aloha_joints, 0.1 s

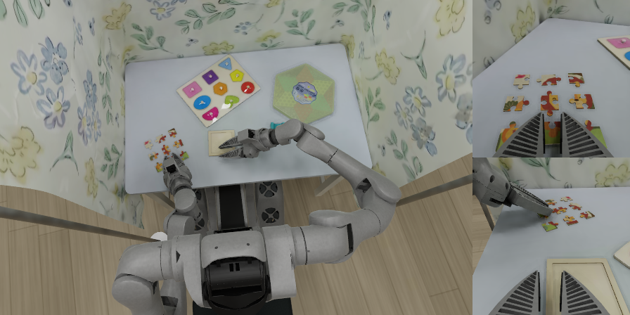R joints -66 -58 -44 -114 27 -22 46, 400 14 33, 6 79 -61, 100 -8 -1, 29. L joints 126 0 15 -143 -15 44 42, 400 227 21, 74 27 -62, 34 -94 0, 22. Camera -11 -11 1272, 29 -2 -96, -10 -99 -1
[2.191, 0.008, 0.267, -2.504, -0.266, 0.771, 0.740, 0.18, -1.147, -1.009, -0.765, -1.988, 0.474, -0.392, 0.810, 0.24]

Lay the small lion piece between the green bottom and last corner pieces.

[2.196, 0.005, 0.267, -2.502, -0.259, 0.772, 0.737, 0.15, -1.147, -1.009, -0.767, -1.989, 0.471, -0.395, 0.808, 0.25]
